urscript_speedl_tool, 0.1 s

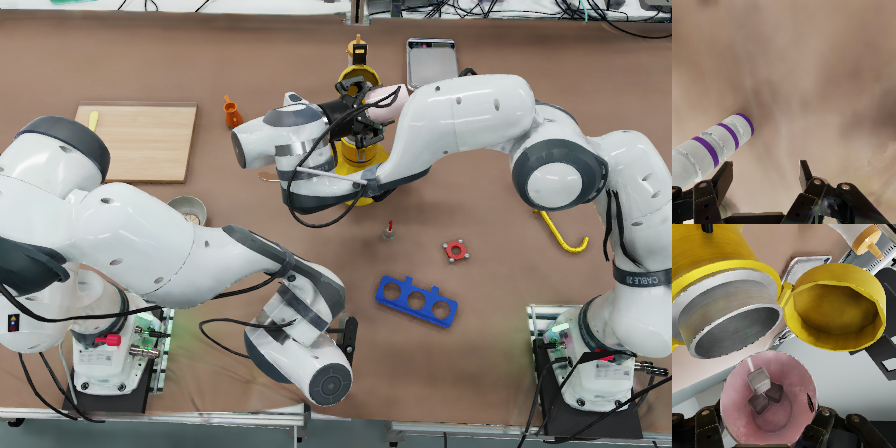R 97 853 696, 77 33 54, -34 -51 79, 70. L -102 1077 286, -24 84 49, -15 46 -87, 67. Camera 1158, -1 90 44, 100 1 0

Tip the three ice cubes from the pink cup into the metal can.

speedl(in_tool([0.000, 0.006, -0.022, -0.12, -0.25, -0.09]), a=5) # right
rq_move(164) # right
speedl(in_tool([0.000, 0.000, 0.000, 0.00, 0.00, 0.00]), a=5) # left
rq_move(52) # left
